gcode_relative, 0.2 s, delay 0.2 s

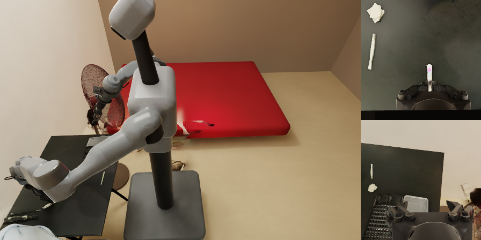R 407 -200 167, 55 11 -83, 18 -98 -2, 89. L 547 249 24, -1 4 -100, -58 82 4, 9. Camera -95 801 1113, -3 -72 -69, -100 4 0

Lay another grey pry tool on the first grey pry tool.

T2 G91 G1 X0.0 Y0.0 Z0.0 A0.0 B0.0 C0.0 S23.8
